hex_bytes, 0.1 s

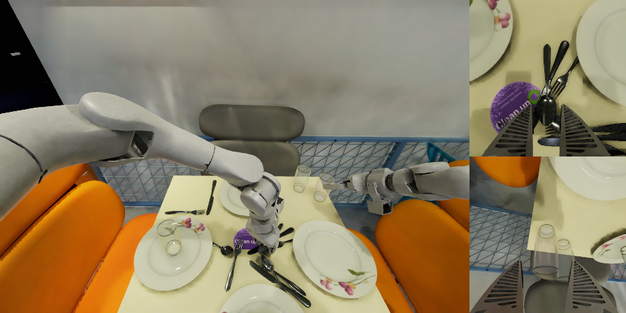R 419 546 570, -17 69 70, -97 0 -24, 91. L 109 655 370, 14 98 16, 78 0 -63, 51. Base. Camera 692, 0 58 81, 100 0 0

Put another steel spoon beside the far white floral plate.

8008008008008008003B67D38028577FC7F4802912800800800
